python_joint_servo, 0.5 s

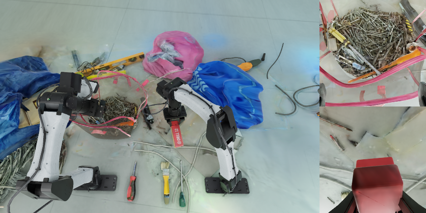R joints 40 121 109 -89 -6 30, 266 -62 116, -20 -4 -98, 18 -98 0, 38. L joints -3 69 87 -79 4 8, 256 288 282, 47 -9 -88, -20 -98 -1, 95. Camera -151 0 956, 52 1 -85, 2 -100 0
right.servo_j([0.701, 2.107, 1.902, -1.545, -0.101, 0.518])
right.gripper.move(0.038)
left.servo_j([-0.045, 1.206, 1.511, -1.379, 0.067, 0.145])
left.gripper.move(0.095)

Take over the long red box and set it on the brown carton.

right.servo_j([0.679, 1.845, 1.742, -1.383, -0.304, 1.370])
right.gripper.move(0.000)
left.servo_j([-0.817, 1.121, 1.222, -1.179, -0.208, -0.186])
left.gripper.move(0.084)
